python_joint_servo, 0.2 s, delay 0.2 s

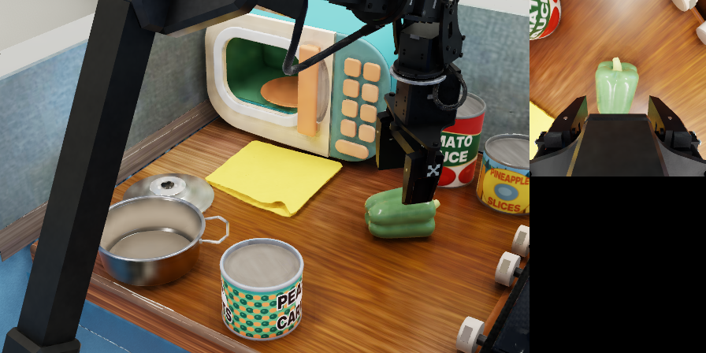R joints -4 26 -10 0 71 38, 398 -28 65, 1 1 -100, -67 -74 -1, 56. Camera -135 -243 402, 70 49 -52, 57 -82 0
arm.servo_j([-0.074, 0.462, -0.166, -0.004, 1.247, 0.660])
arm.gripper.move(0.056)

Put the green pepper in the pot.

arm.servo_j([-0.076, 0.475, -0.158, -0.009, 1.231, 0.665])
